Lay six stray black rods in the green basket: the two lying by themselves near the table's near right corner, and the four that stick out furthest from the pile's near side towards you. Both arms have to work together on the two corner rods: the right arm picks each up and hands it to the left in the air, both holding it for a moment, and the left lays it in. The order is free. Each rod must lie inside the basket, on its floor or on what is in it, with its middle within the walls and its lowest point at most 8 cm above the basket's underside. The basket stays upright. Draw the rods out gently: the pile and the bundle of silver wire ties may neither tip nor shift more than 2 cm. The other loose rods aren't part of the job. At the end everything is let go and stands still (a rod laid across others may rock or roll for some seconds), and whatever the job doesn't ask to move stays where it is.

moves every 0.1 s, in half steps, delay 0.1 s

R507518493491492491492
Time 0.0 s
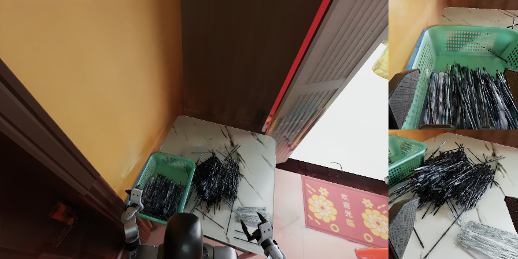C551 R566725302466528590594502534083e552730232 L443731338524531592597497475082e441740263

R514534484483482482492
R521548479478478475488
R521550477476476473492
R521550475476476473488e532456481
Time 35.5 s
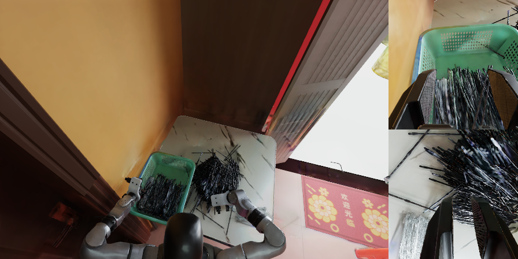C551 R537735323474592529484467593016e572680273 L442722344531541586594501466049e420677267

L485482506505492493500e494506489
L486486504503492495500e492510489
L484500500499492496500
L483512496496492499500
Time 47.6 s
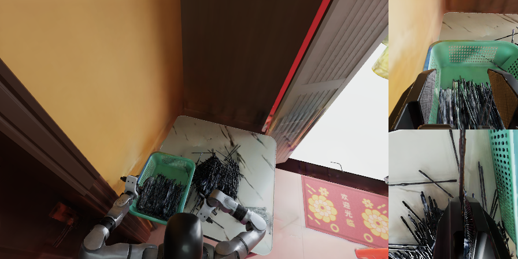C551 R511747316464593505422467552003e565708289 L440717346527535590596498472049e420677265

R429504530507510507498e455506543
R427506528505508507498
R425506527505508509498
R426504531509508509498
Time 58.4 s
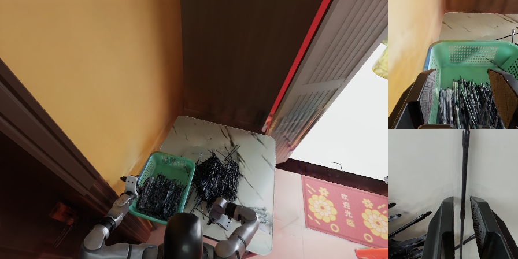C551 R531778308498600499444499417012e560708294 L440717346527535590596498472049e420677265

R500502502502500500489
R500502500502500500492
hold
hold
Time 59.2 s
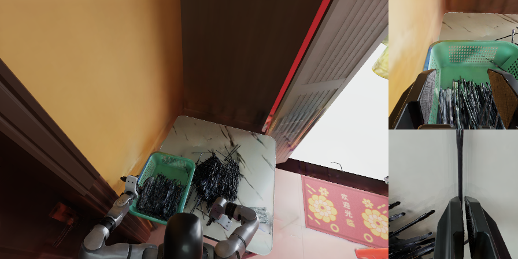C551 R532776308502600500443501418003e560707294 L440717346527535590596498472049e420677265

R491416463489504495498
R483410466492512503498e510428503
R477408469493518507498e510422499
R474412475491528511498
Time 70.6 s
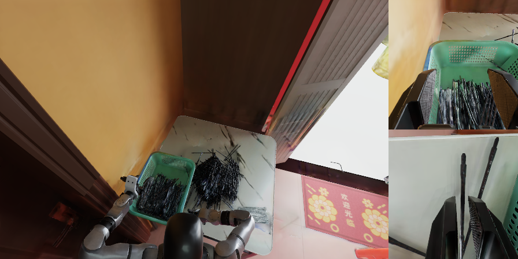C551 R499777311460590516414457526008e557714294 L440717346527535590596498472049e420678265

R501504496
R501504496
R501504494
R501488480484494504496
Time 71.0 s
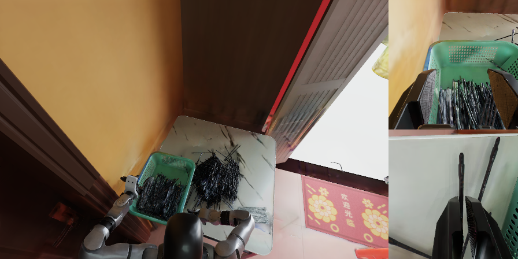C551 R499778311460590516413457526005e557714294 L440717346527535590596498472049e420678265

R501470465471492510496
R502462453465488513496
R495462448467486513496
R489470437475482512496
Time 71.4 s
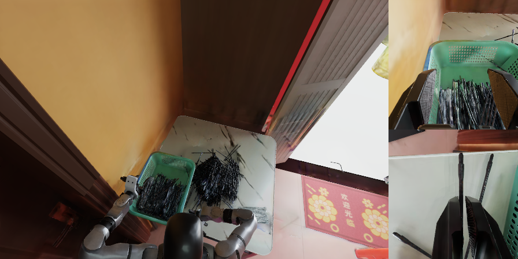C551 R500773304456590498414458528005e559711294 L440717346527535590596498472049e420678265

R487476433481480509496
R480464444487486506496
R473454453490490503496
R471430478497504505496
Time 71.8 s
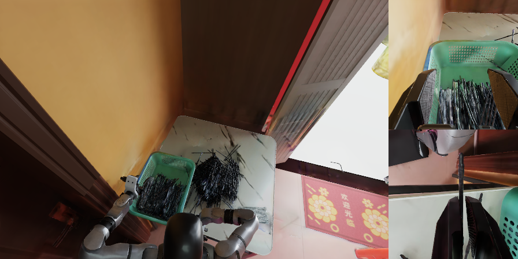C551 R498769295454588486412458523005e560709294 L440717346527535590596498472049e420678265

R471414496501516504496
R478402501503530506496
R486398504505538505496e510484497
R494432503503526504496e507494495
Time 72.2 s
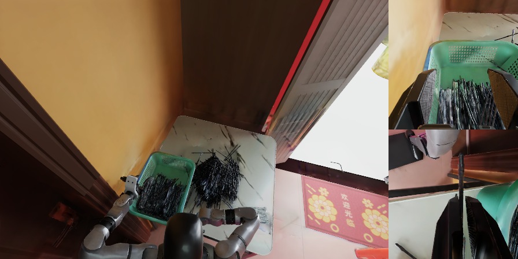C551 R494755293452587492416456532005e561706294 L440717346527535590596498472049e420678265

R494466503503512504496
R499492504
R500496502
R498496502
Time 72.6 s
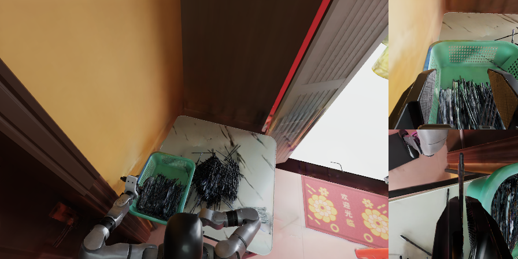C551 R493749293450587496419455538005e562706294 L440717346527535590596498472049e420678265

R498496502
hold
hold
hold
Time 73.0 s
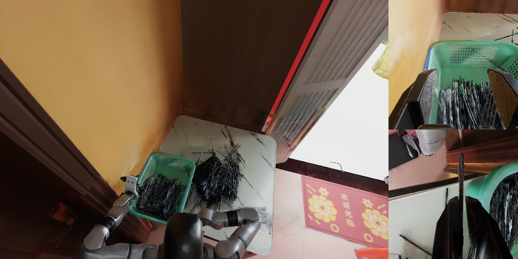C551 R493749293450586497419455538005e561706294 L440717346527535590596498472049e420678265

hold
R483486521500508502496
R463472540501514506496
R450478558501518508496
R449490566501520506496
R456498561501518504496
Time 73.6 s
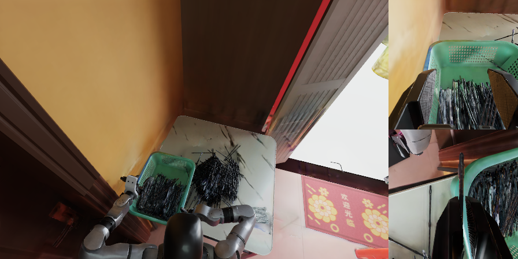C551 R486745299447585500424452543005e556706298 L440717346527535590596498472049e420678265

R455500565503516506496
R451500567503516506496
R450500564503514506496
R451500566503516506496
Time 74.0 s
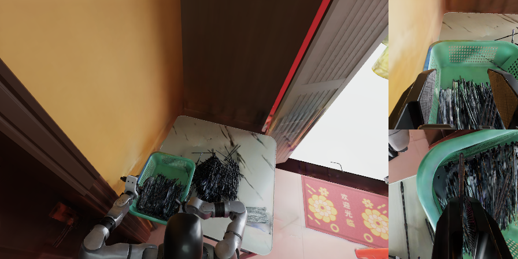C551 R477746309445583505429450549005e548708302 L440717346527535590596498472049e420678265

R449500570503516508496
R451498567505516507496
R453508565505516507496
R454514561505516505496
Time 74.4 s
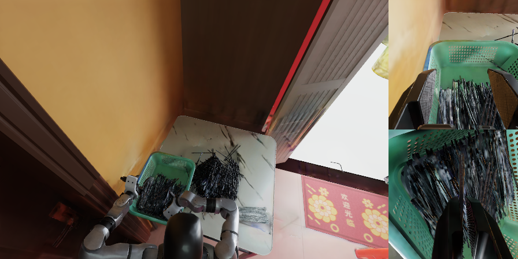C551 R468747319442581510435447555005e539709304 L440717346527535590596498472049e420678265

R462518558505514505496
R480510541505510503496
R488514530504506501496
R487518522504504501496
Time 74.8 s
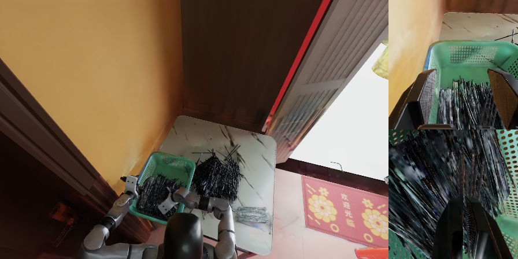C551 R462751326441580515441445559005e532711304 L440717346527535590596498472049e420678265

R484520518504504501496
R488518516
R492514515504504501496
R493512511
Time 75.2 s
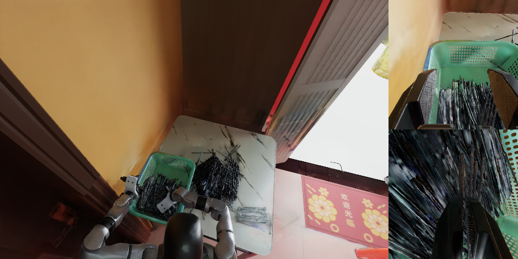C551 R460754329441579517442445560005e530712304 L440717346527535590596498472049e420678265

R493510509
R491508509
R491508509502502502496
R493508509
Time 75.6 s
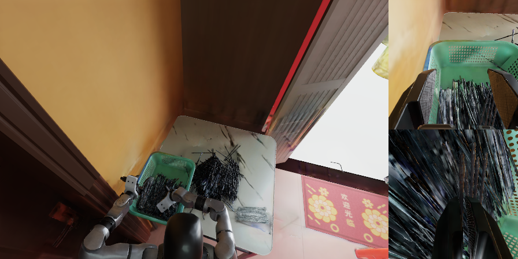C551 R459757330441579518444444561005e528713304 L440717346527535590596498472049e420678265

R495506507
R497502505504500501514
R496498503502498502506
R496496501
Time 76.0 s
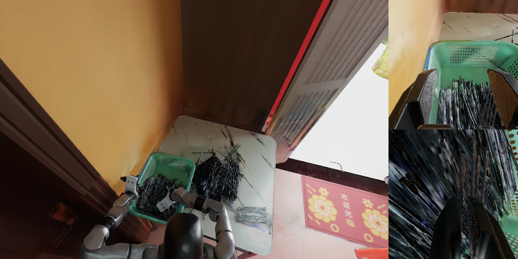C551 R459758331441578519445443561010e527714303 L440717346527535590596498472049e420678265

R496496501
R496496501
R496496503
R498496502
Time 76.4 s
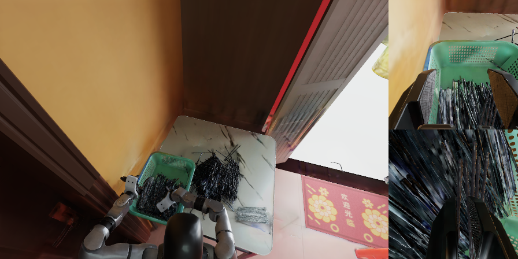C551 R459758331440578518444443561010e527714303 L440717346527535590596498472049e420678265

hold
hold
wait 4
R515468494503498495500
R533436487507498493500
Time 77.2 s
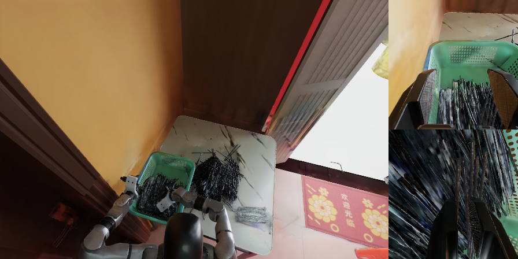C551 R459757331440578519444443560010e529713303 L440717346527535590596498472049e420678265

R553436476509498491500
R561456463507496493500
R550476465503496495500
R551490463503496495500
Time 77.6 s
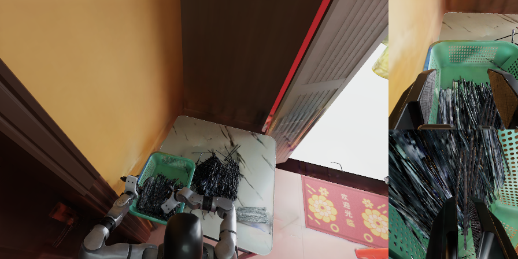C551 R468747327444580522440443556010e538708305 L440717346527535590596498472049e420678265

R559498461505496493500
R568500464505498493500
R567502458505496493500
R569504458505496493500
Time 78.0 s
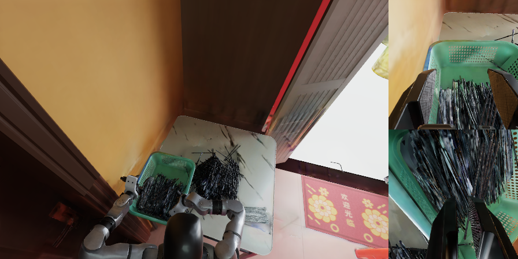C551 R479746321446581523437443552010e548707302 L440717346527535590596498472049e420678265

R565504461505496493500
R565506459505496493500
R569510458507496493500
R561510463505496493500e554498450
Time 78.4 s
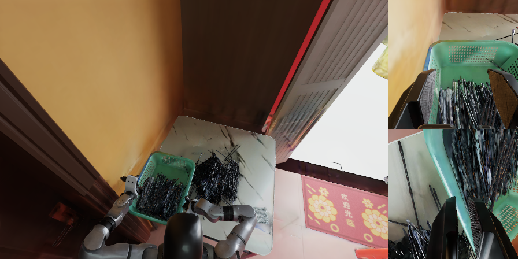C551 R491746315449582525434444549010e559705296 L440717346527535590596498472049e420678265

R550530469505494493500e542506452
R545548477509494493500
R535540487507496493500
R519554493505496493506
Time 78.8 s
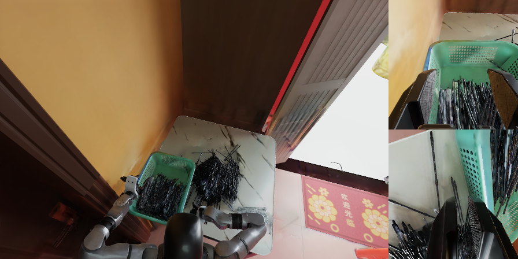C551 R500751310451583528430444545010e566706289 L440717346527535590596498472049e420678265

R508566499503496495506
R511578505501500494500
R510554503501500494500
R505544503
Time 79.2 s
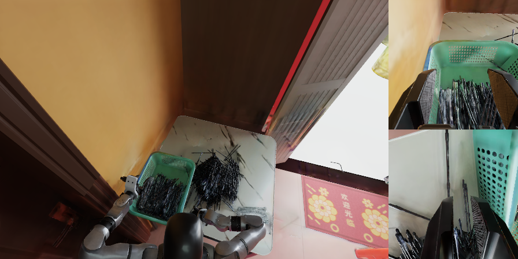C551 R501760311452583529428444541015e566709287 L440717346527535590596498472049e420678265

R500542502
R498544502
R502538502
R502532500
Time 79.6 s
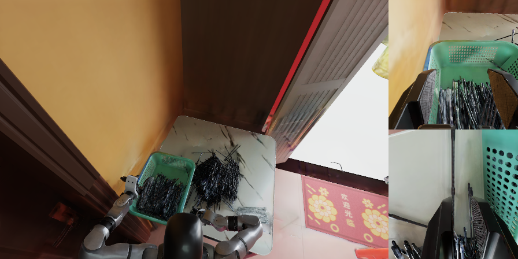C551 R500766313452583530428444540015e564712288 L440717346527535590596498472049e420678265

R504528497
R504526497
R504524497
R503522495497500496500
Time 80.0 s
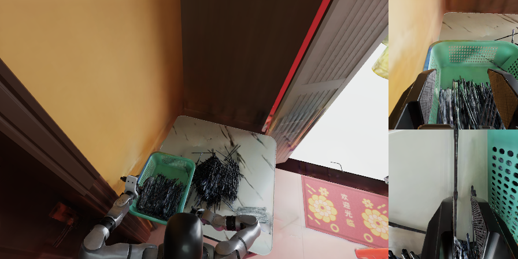C551 R499769314453583530428444540015e562714289 L440717346527535590596498472049e420678265

R503522495
R503520495
R505516495
R507512493
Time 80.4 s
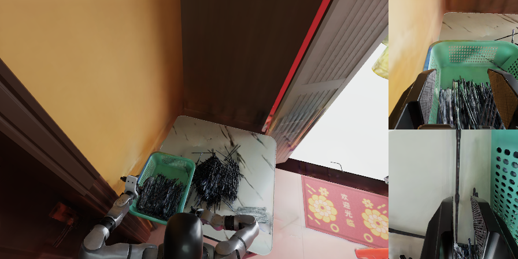C551 R498771314453583530427444540015e561715289 L440717346527535590596498472049e420678265

R507512491
R507510491
R507510493
R505508495
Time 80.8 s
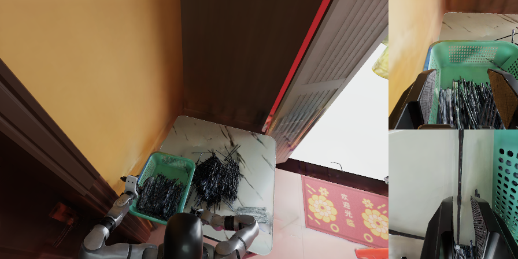C551 R499772313453583530427445540015e561716289 L440717346527535590596498472049e420678265

R506506497
R504504497
hold
hold
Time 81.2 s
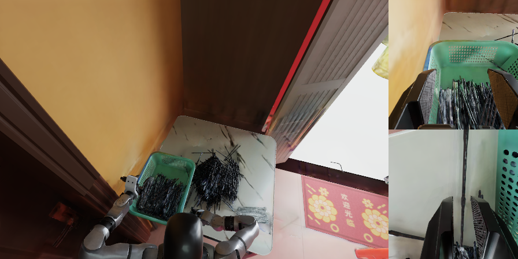C551 R499772313454584529427445541015e561716289 L440717346527535590596498472049e420678265

hold
R495504505
R489508508
R487514510
R487516508
R489516508
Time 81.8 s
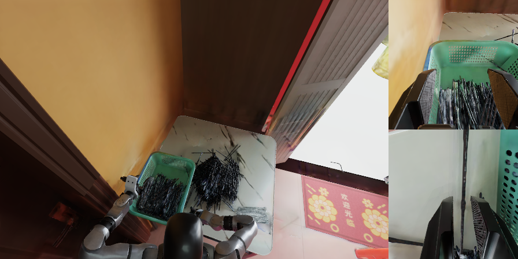C551 R498774314454584529427446541015e560717290 L440717346527535590596498472049e420678265

R487518508
R491512505500500500494
R495506505500500500494
R496502503500500500487
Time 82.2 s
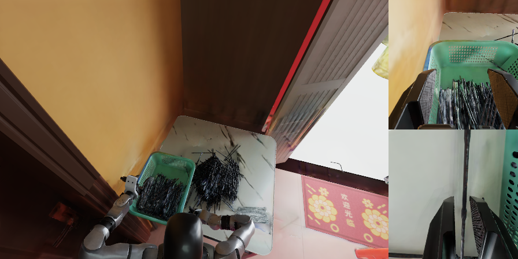C551 R496777315455584530427446541012e558719290 L440717346527535590596498472049e420678265

R496500501500500500490
R496498499
R496498499
R495500497
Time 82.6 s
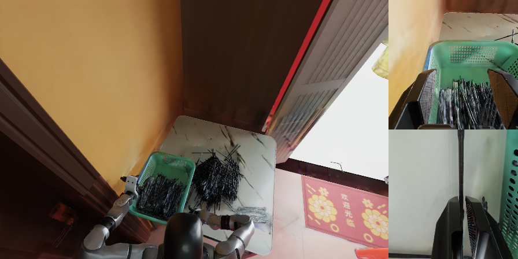C551 R496777316455584530427446542005e557719291 L440717346527535590596498472049e420678265

R494486485489496508496
R490474473478494515496
R484468458474490518496
R477470453476488517496
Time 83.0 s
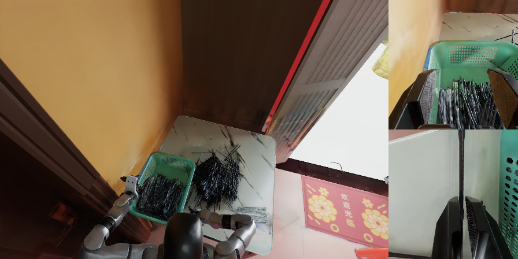C551 R496775313451584523428446544005e559717290 L440717346527535590596498472049e420678265

R475462453482488515496
R480454456487490510496
R486430470493494507496
R493412481496498503496
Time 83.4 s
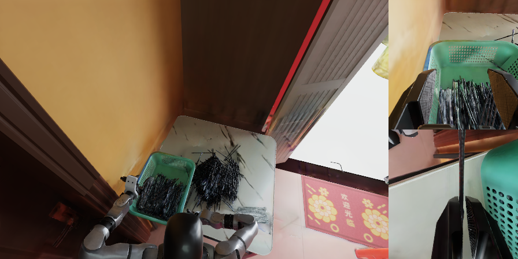C551 R492768305444582510429445544005e561715290 L440717346527535590596498472049e420678265

R497396490
R497390494
R499428496
R499468496e504498497
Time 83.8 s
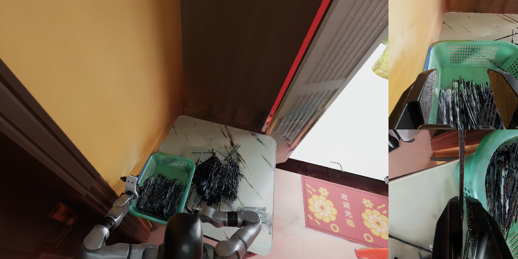C551 R491749303443582509428445543005e563708292 L440717346527535590596498472049e420678265

R502494500e503508494
R501496504
R499496506
R501498504
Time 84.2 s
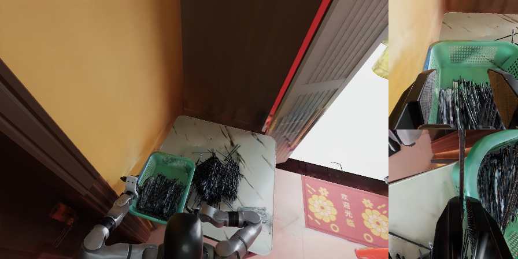C551 R492749302443582508429446545005e563708291 L440717346527535590596498472049e420678265

R501498504
hold
hold
hold
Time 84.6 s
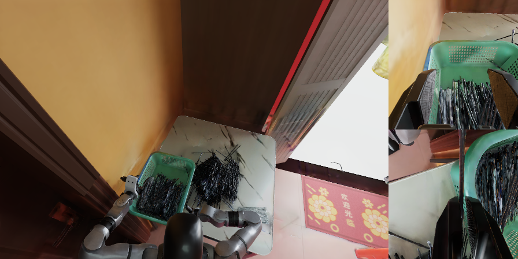C551 R491748303443581509429445544005e562708292 L440717346527535590596498472049e420678265

hold
R483490521498504500496
R463476541496510499496
R469480537496510499496
R472494542494512497496
